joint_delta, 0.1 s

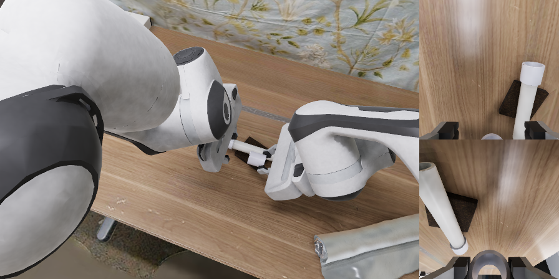R joints -32 45 49 -123 40 158 104, 535 -13 97, 1 73 -68, -100 1 0, 33. L joints -17 23 2 -126 -40 148 -27, 533 81 121, 0 -34 -94, 100 1 -1, 59. Camera 146 -5 773, 51 18 -84, 33 -94 0

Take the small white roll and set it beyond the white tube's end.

R461495452544455405490493 L530433529459530456526500
